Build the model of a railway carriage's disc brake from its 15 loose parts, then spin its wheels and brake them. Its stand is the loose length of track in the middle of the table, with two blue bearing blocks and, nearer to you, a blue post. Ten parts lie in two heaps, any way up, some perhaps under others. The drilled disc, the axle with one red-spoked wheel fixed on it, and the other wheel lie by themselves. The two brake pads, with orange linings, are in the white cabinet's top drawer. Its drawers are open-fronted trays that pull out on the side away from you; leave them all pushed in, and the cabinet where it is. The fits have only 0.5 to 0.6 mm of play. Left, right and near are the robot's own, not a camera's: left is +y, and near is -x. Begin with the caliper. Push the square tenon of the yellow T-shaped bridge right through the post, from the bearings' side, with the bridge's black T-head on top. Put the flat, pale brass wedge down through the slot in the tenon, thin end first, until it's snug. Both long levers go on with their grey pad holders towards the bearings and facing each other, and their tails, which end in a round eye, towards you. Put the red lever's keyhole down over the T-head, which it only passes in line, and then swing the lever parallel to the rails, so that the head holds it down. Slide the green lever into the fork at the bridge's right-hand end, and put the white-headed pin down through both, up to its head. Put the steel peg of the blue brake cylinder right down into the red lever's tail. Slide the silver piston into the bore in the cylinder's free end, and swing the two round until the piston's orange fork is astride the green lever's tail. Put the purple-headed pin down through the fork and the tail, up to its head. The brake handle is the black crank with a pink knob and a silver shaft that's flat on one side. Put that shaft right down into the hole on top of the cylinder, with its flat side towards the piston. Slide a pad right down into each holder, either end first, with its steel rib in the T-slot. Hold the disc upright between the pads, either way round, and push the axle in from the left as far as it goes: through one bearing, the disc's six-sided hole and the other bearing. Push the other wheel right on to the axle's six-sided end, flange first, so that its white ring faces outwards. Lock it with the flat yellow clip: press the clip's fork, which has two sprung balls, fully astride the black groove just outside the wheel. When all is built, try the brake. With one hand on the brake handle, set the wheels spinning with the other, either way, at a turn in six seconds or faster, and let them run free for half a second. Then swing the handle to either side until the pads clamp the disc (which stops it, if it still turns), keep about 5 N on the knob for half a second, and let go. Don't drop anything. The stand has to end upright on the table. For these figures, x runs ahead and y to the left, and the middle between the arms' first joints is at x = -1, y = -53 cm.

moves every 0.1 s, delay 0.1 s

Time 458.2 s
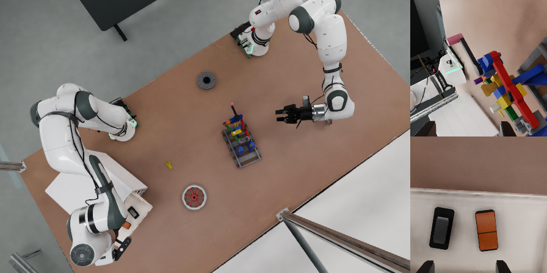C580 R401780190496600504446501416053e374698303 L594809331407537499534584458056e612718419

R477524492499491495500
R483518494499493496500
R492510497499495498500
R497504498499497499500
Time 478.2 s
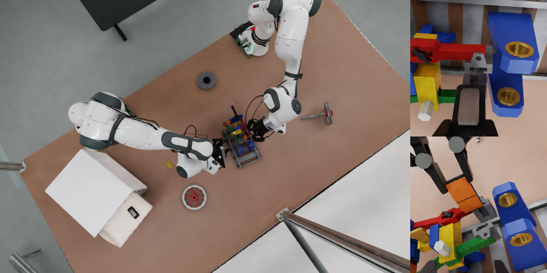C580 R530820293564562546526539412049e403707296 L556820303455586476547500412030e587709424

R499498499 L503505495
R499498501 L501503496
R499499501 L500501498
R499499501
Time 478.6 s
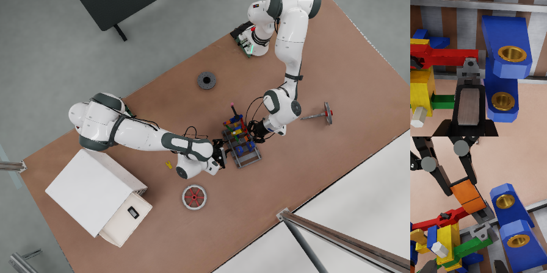C580 R531820292564561546526539412049e403707295 L557822301456587477546500411030e587710422

hold
L500499502
L500499502
L500499502
L500499502
L500499502
L500499502
L500499502
L500499502
L500499502
L500499502
L500499502
L500499502
L501499502
L500499502
L500499502
L501500503
L503500504
L503501504
L503501504
L503503503
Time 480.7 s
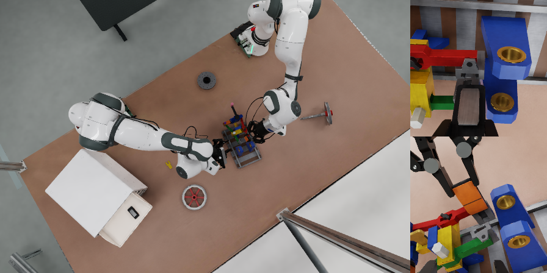C580 R531820292564561546526539411049e403707295 L557822302456587477547500411030e587710422

L502504503
R498501501 L503506502
R498501501 L504507502
L504507501
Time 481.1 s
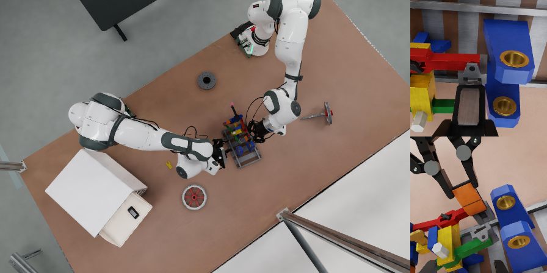C580 R531820292564561546526539411049e402707296 L557823303456587477547501412030e587710422

L504506501
L503504500
L503503499
L503503499
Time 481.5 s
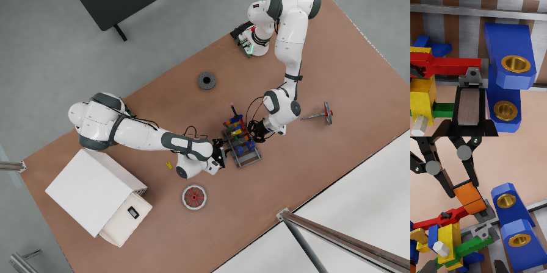C580 R530820293564562546526539412049e402707296 L558824303456587478547501412030e587710422

L503503499
L502503499
L502503499
L500502499
L499501498
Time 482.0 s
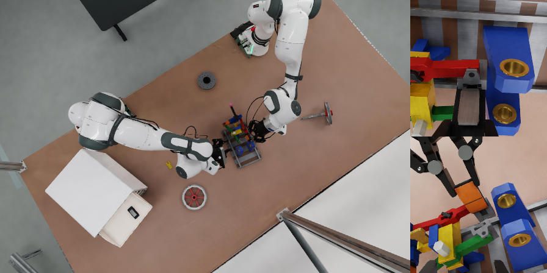C580 R530820293564562546526539412049e402707296 L559824303457587477546500411030e587710422

L498500498
L498500498
L498500498
L498500498
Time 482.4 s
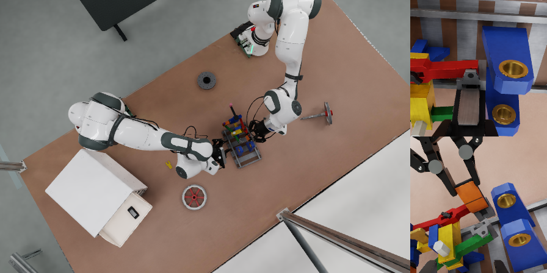C580 R530820293564562546526539412049e402707296 L559824303456587477546500411030e587710422

L498500499
L498500499
L498501499
L498501499
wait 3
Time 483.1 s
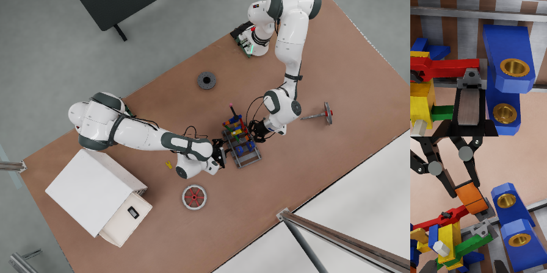C580 R530820293564562546526539412049e402707296 L559825303456587477546500411030e587711422

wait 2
L501499499
L502500499
L503500499
L504501500500499500490
L504501500
L503501500
L502501501
hold
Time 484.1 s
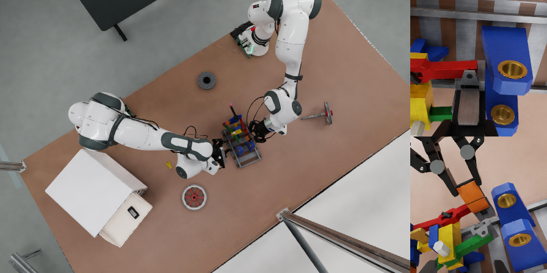C580 R530820293564562546526539412049e402707296 L559825303456587476547500412030e588711422

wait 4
L501501501
L501502501
L502504502
L502506502
L501508502500502500490
L500509502
L498509501500504500490
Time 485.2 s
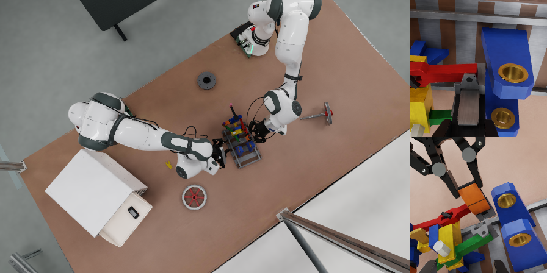C580 R530820293564562546526539412049e402707296 L559827303456586477546500411030e588711421

L496508500500505500490
L495506499500505500490
L493507498501506500490
L492508498501506500490
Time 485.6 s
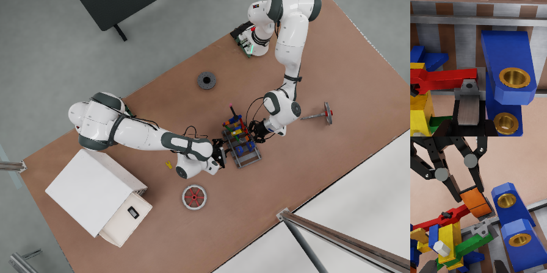C580 R530820293564562546526539412049e402707296 L559828303455587477543499410030e588712420

L492507498501506500490
L493508498501505500490
L493508498501504500490
L494507498502503500490
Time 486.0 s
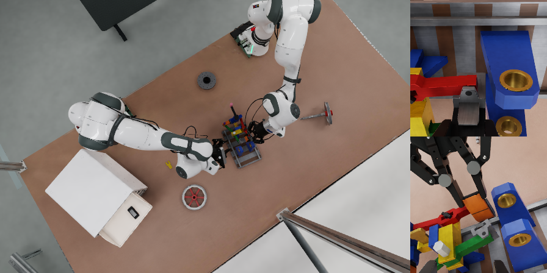C580 R530820293564562546526539412049e402707296 L558831303455587479540499408030e588713418

L494507498
L495508498
L495507499
L495507499
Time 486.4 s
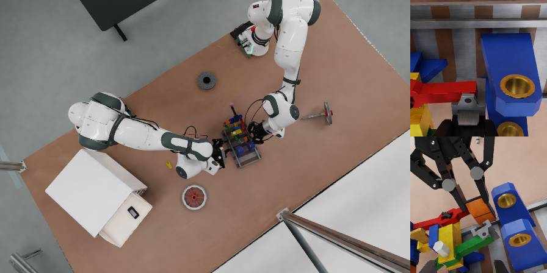C580 R530820293564562546526539412049e402707296 L558833303455587479540499408030e588714417

L495506499
L495504499
L495502499
L495500499
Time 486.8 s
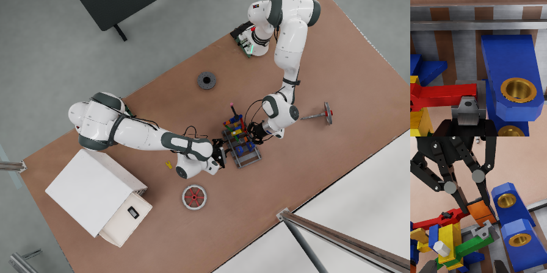C580 R530820293564562546526539412049e402707296 L558834303454587480540500408030e588715417

L495499499
L496499499
L496499499
L497499499
L497499499
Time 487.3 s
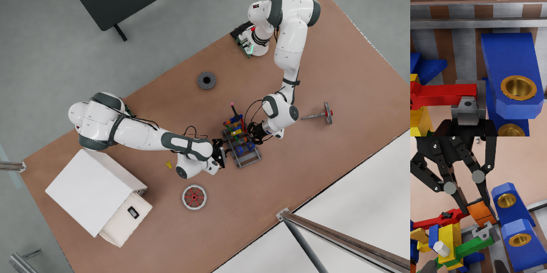C580 R530820293564562546526539412049e402707296 L558834303454587480540499408030e588715417

L497499500
L497500500
L497500500
hold
hold
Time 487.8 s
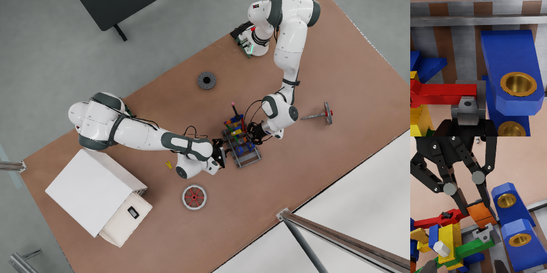C580 R530820293564562546526539412049e402707296 L557834302454587480538499408030e588715416

hold
hold
hold
hold
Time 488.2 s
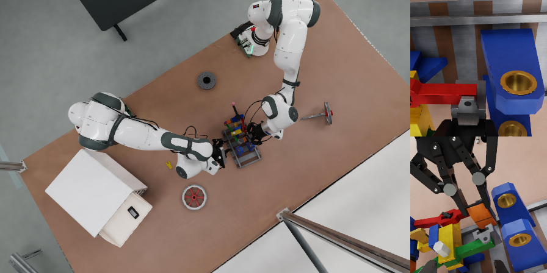C580 R530820293564562546526539412049e402707296 L557834302454587481538500407030e588715416

R495498496500501502493 L501500501500500500520
R489497491500502503493 L501500501500500500520
R474493481500503507494 L501499501500500500520
R460490474500504510500 L501499500499500500513
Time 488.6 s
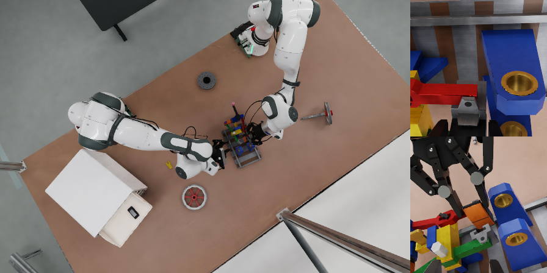C580 R529819290565562544522540411042e401706297 L556834303454587481538500408049e588715416

R441486466500505514500 L503497500
R428483460500506516500 L504495501
R420482456499507518500 L508488502
R417482456499508519500 L510481504
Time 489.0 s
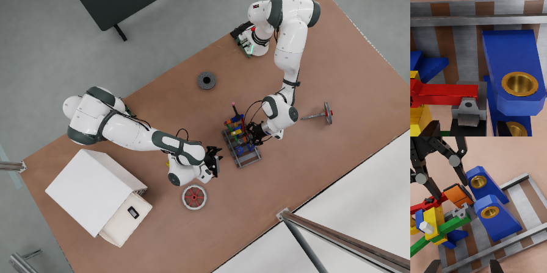C580 R512813275558572539508543410042e392701303 L557833302454587481539500408049e589715417

R417483457499509519500 L513473506
R419485458499510519500 L515466508
R420486458499510518500 L514467509
R421487457498510518500 L513471510
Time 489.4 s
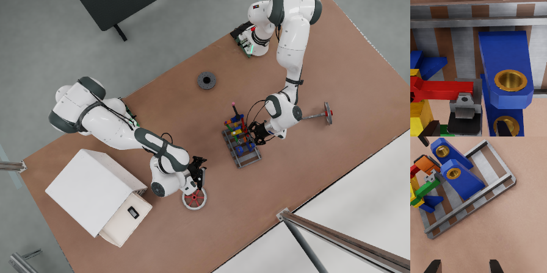C580 R494808262550580533492542410042e383698310 L560828302453586481538500408049e589713418

R421487456498510518500 L509480510
R421487456498510518500 L506488510
R422487456498511518500 L504493509
R423487456498511518500 L503495509
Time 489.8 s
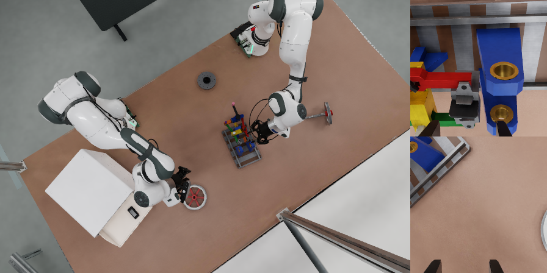C580 R472803247540588526475538411042e378697316 L562824303453586481538500407049e590711421

R425485455497511518500 L503495509
R426484453497512517500 L502495507
R427483452496512517500 L500497504
R426483452496512516500 L499498502
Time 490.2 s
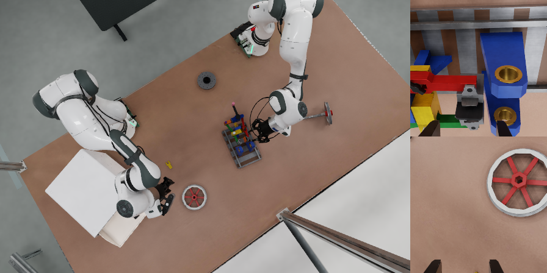C580 R449797230528595517455528415042e375696319 L563822305454587481538499408049e589710423

R426483452496512516500
R426483452496512516500 L499502498
R427483452496512516500 L500502497
R427483451496513516500 L500502497
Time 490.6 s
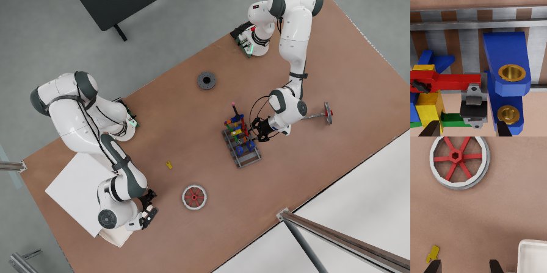C580 R430791217518598509442518420042e374696319 L563822306454587481538499407049e589710424

R433486455496512515500 L500502497
R439489458496511514500 L499501497
R454494466498507511500 L499501497
R465499473500505509500 L499501497
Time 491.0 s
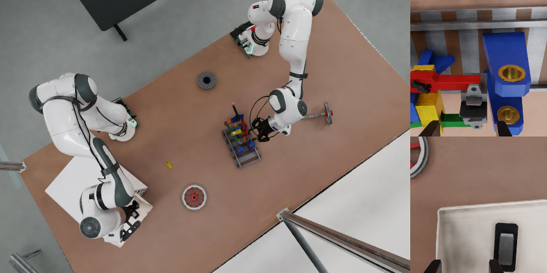C580 R413785205508600501431506428042e373696318 L563822306454587481538499407049e589710424

R478503481501502507500 L499501497
R486506487502501506500 L499501497
R490507490502500505500 L499501497
R492507492502499504500 L499501497
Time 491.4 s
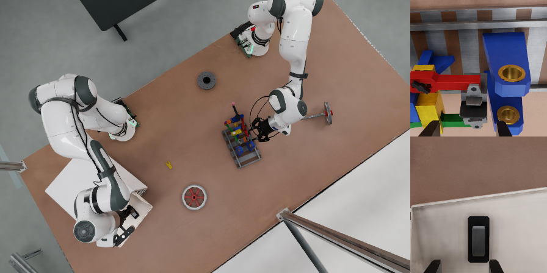C580 R409784202506600500429504430042e373696316 L563822306454587481538499407049e589710424

R492507493502499504500 L499501497
R492507493502499504500 L499501497
R493506493502499504500 L499501497
R496505494502499502500 L499501497
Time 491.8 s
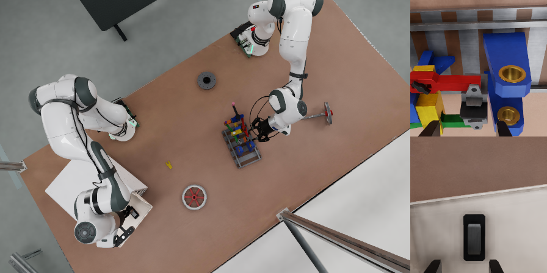C580 R407785201503600500429503429042e373696315 L563823306454587481538499407049e589710423

R499502496 L500500497
L500500498
hold
R500498503
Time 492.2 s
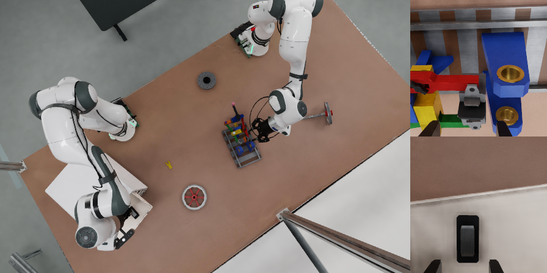C580 R407786200502600502429503429042e374696312 L563823305454587481538499407049e589710423

R500499503
R499499503
R499499503
R499499503
R499499503
R499499503
R499499503
R499499503
R499500503
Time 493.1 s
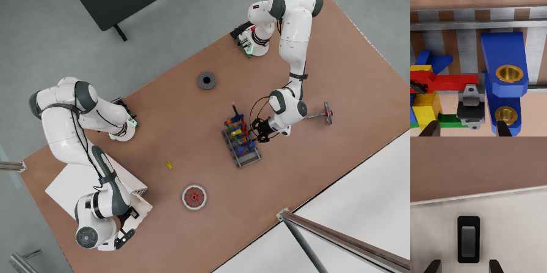C580 R407786200502600502429503429042e374696312 L563823305454587480538499408049e589710423

R499500503
R499501502
hold
hold
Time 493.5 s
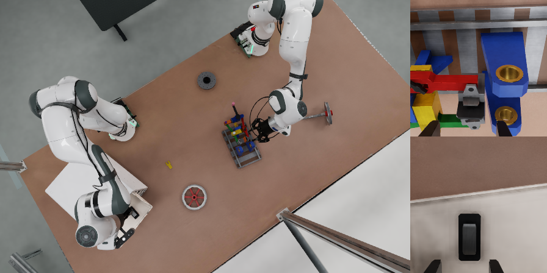C580 R407786201502600502429503429042e374696313 L563823305454587480538499408049e589710423

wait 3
R500505498
R501509498
R501521498499500501500
R502532498
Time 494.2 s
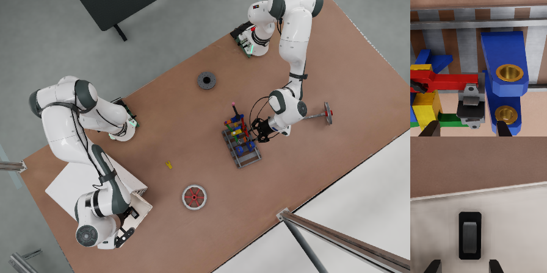C580 R407789201502600502430503429042e374696313 L563823305454587480538499408049e589710423

R503541498498500501500
R504547498
R504545496
R504541495499501502500
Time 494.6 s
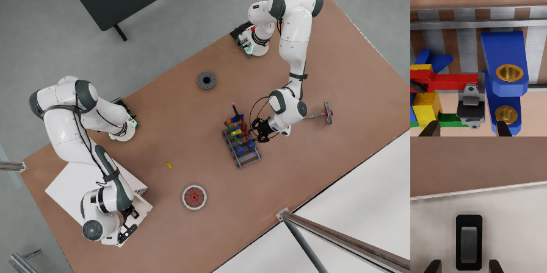C580 R406800203501600500430501428042e374696312 L563823305454587480538499408049e589710423

R505532493
R505525493
R506518493
R506513492
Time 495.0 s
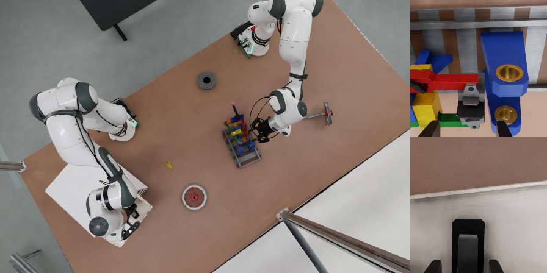C580 R406806203501600500431500428042e374697311 L563823305454587480538499408049e589710423

R506510492
R506508493
R505507493
R505507493
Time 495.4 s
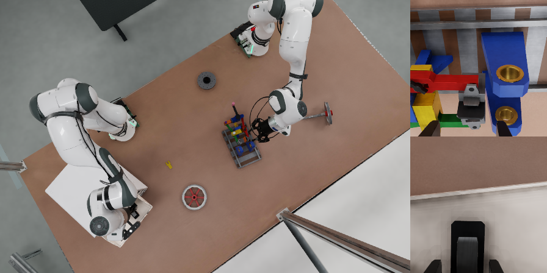C580 R406807202501600500431500428042e374697310 L563823305454587480538499408049e589710423

R505507493
R505506494
R505504495
R504501496
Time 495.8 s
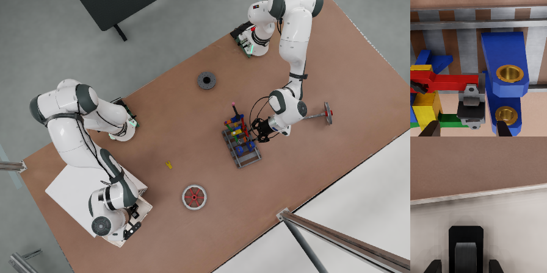C580 R407809202500600500429500429042e375697308 L563823305454587480538499408049e589710423

R503498496
R502497498
R500498499
hold
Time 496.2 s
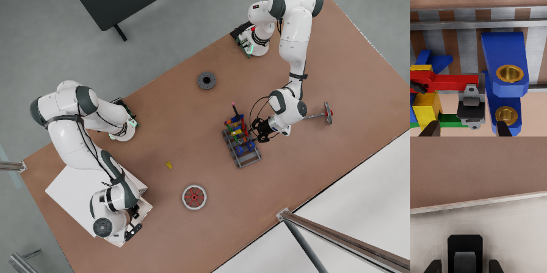C580 R408809200500600499429500429042e375697307 L563823305454587480538499408049e589710423

R499500502
R499500502
R499500502
R498500502
R498500502
R498500502
hold
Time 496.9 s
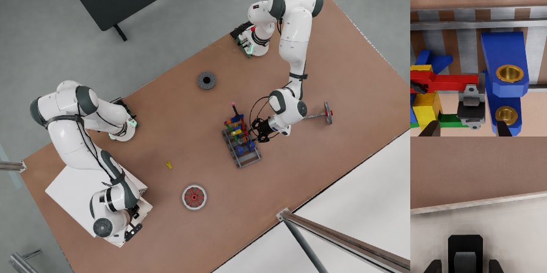C580 R408809201500600500429500429042e375697307 L563823305454587480538499408049e589710423

hold
hold
hold
R500499500500500500460
R500499500500500500460
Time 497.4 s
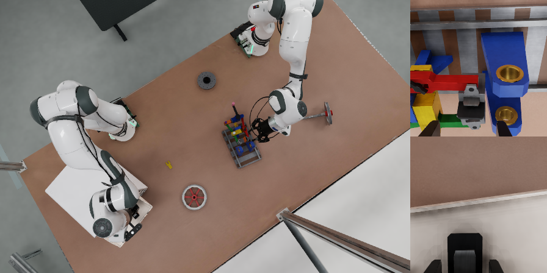C580 R408809201500600500429500429040e375697307 L563823305454587480538499408049e589710423

R500499500500500500461
R500499500500500500478
R500499500500500500483
R500499500500500500483
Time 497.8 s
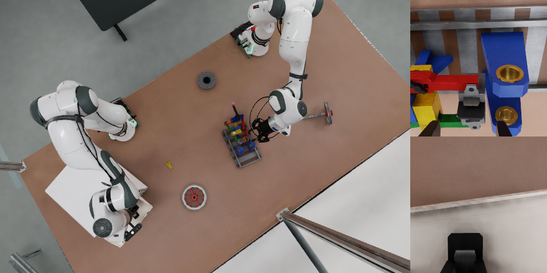C580 R408809201500600500429500429018e375697307 L563823305454587480538499408049e589710423

R500499500500500500483
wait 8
R500497500 L498495501498506499500
R500494500 L496491503496511499500
R500483501 L492480507490523497500
R501473502 L489471512486533496500
R506460508501502498490 L485459517480545494500
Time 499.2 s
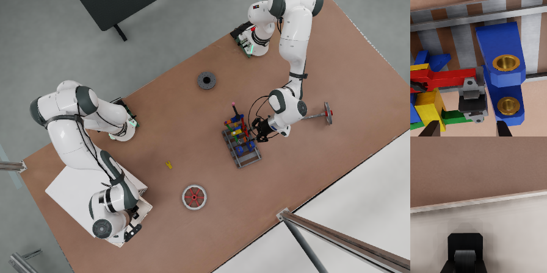C580 R408805200500600501429500429018e375697309 L560818306452586481514486402049e589708426

R512451515502504497490 L484452521476553493500
R526448529505510495490 L484449523473557492500
R539449540507514492490 L485449524471559491500
R552459551511519490490 L486451524470559491500
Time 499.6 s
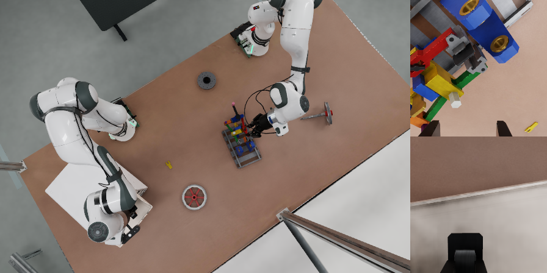C580 R412792206501600505424504435018e374696313 L553804310447583484465461415049e588705432

R559469557514522489490 L486452524470560491500
R563482561517525489490 L487452524469559492500
R565490562519526489490 L487452522468559493500
R565496562521527490490 L487450520467559494500
